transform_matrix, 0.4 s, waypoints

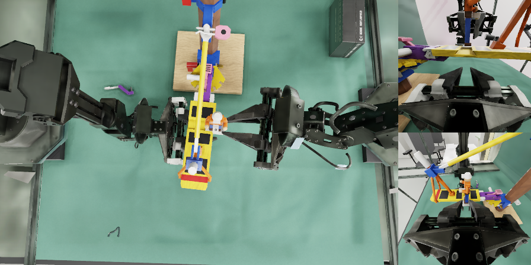R -35 -32 173, 11 92 -38, 99 -11 0, 19. L -29 3 86, -4 -99 12, -100 4 2, 21. Camera -154 8 795, 17 3 -98, 1 -100 -3
right matrix: 0.045 0.993 0.105 -0.035 0.374 -0.115 0.920 -0.032 0.926 -0.003 -0.376 0.173; gripper: 0.019
left matrix: 0.029 -0.999 -0.036 -0.029 0.119 0.040 -0.992 0.003 0.992 0.024 0.120 0.086; gripper: 0.021

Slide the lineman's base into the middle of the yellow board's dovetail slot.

right matrix: 0.050 0.993 0.104 -0.034 0.379 -0.115 0.918 -0.036 0.924 -0.006 -0.382 0.159; gripper: 0.018
left matrix: 0.028 -0.999 -0.037 -0.029 0.120 0.040 -0.992 0.003 0.992 0.024 0.121 0.086; gripper: 0.022
